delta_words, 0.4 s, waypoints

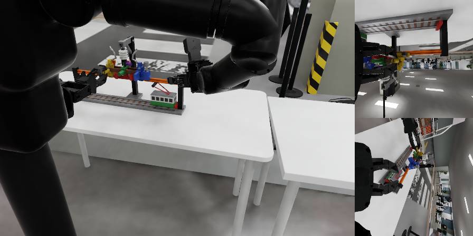R -1 365 941, -37 34 87, 92 0 39, 28. L -322 387 1071, 28 0 96, 6 -100 -2, 16. Camera 559, 0 50 86, 100 -1 0

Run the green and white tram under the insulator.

R right 0 tipaway 0 open 1 L right 0 tipaway 0 open 14
